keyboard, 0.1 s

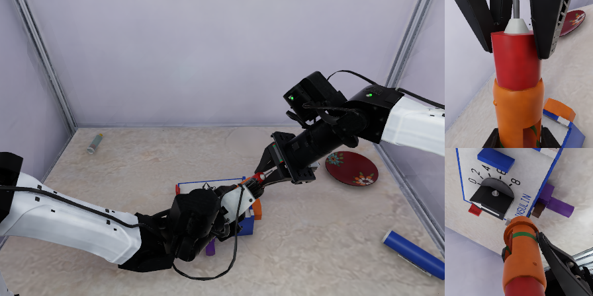R 81 426 418, -60 78 15, 31 40 -87, 25. L 29 489 424, 52 25 82, 61 56 -56, 32. Camera 665, 0 64 77, 100 0 0

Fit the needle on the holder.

R> f1 x6 L> f1 s1 i2 q2 x32
